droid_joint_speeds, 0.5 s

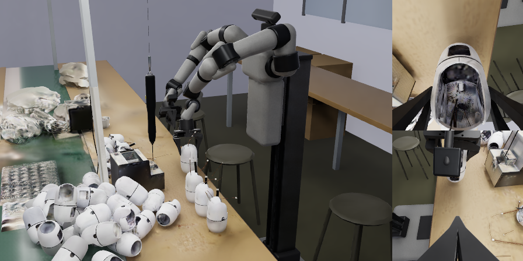R joints -41 78 -73 -98 37 -30 -49, 331 -187 159, 5 86 -51, 100 -6 1, 0. L joints -82 3 -104 -91 46 66 -26, 336 17 115, 3 29 -96, -99 14 1, 67. Camera 930 1692 857, -33 -88 -34, -94 35 0

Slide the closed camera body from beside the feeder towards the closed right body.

[0.00, 0.00, 0.00, 0.00, 0.00, 0.00, 0.00, 1.00, -0.35, 0.12, -0.33, -0.22, -0.49, -0.63, -0.24, 0.37]
